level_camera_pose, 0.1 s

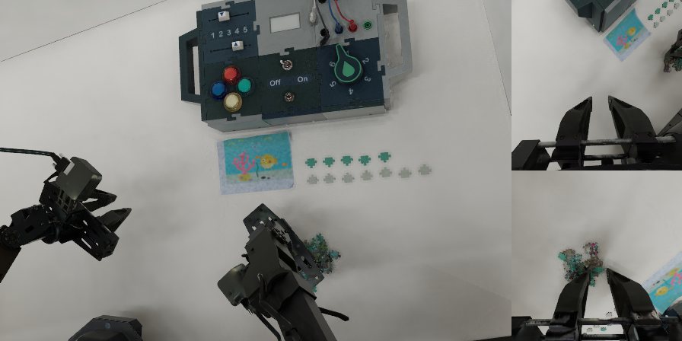R -183 834 -70, -4 100 -6, -66 2 75, 27. L -465 722 0, 23 94 24, 78 -3 -63, 30. Camera 859, -29 95 7, 96 29 0
R454709232496600494434502575027 L384680250523594524578497437030

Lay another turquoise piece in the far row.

R454709233496600494434502575026 L384680250523595524578497437030
